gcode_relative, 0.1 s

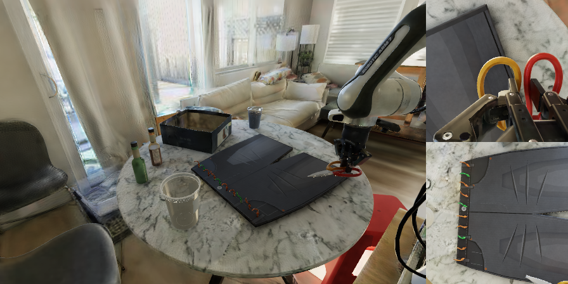R 317 -218 87, -3 2 -100, -91 42 3, 22. Camera 112 516 515, 72 -53 -45, -61 -79 -3

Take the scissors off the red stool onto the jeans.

G91 G1 X3.4 Y7.2 Z0.1 A0.0 B0.0 C1.0 S0.2
